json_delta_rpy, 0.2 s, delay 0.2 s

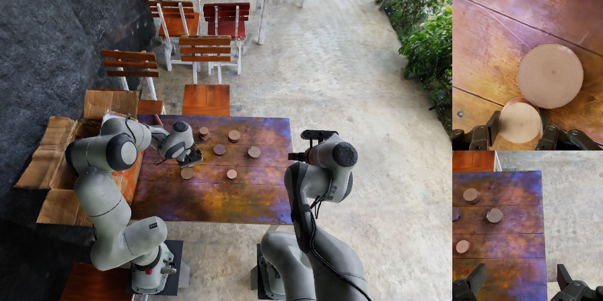R 350 -345 385, 46 -1 -89, 0 -100 1, 88. L 493 173 18, -1 0 -100, -40 92 0, 51. Camera -149 -35 1277, 50 1 -86, 4 -100 1

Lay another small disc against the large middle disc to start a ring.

{"left": {"grip": 0.12}}
